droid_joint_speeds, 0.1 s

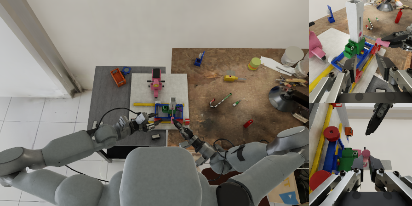R joints -165 -33 60 114 -16 -26 62, 381 -76 129, 72 69 0, 0 0 100, 13. L joints 11 -24 57 -125 -63 10 -5, 393 0 140, 45 -75 -49, -83 -55 6, 36. Camera -7 4 1229, 40 2 -91, 1 -100 -1

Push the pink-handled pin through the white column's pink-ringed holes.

[0.02, -0.03, 0.01, -0.02, 0.04, 0.03, -0.01, 0.90, 0.00, 0.00, 0.00, 0.00, 0.00, 0.00, 0.00, 0.64]
